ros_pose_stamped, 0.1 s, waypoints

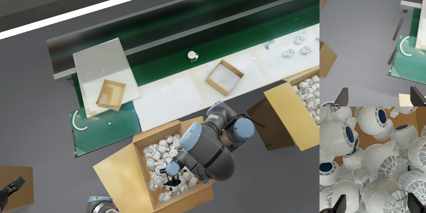R 48 -45 -58, 0 0 -100, 42 91 0, 88. L 372 537 544, 49 0 -87, 2 -100 1, 87. Camera 81 22 1379, 26 -18 -95, -57 -82 0
right_pose: {position: {x: 0.0482, y: -0.0446, z: -0.0583}, orientation: {x: 0.214, y: 0.977, z: -0.001, w: 0.000}}
right_gripper: {position: 0.0876}
left_pose: {position: {x: 0.3723, y: 0.5367, z: 0.5445}, orientation: {x: 0.968, y: 0.013, z: 0.252, w: 0.002}}
left_gripper: {position: 0.0872}

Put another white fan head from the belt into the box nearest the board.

right_pose: {position: {x: 0.0480, y: -0.0439, z: -0.0594}, orientation: {x: 0.209, y: 0.978, z: -0.002, w: 0.000}}
left_gripper: {position: 0.0873}
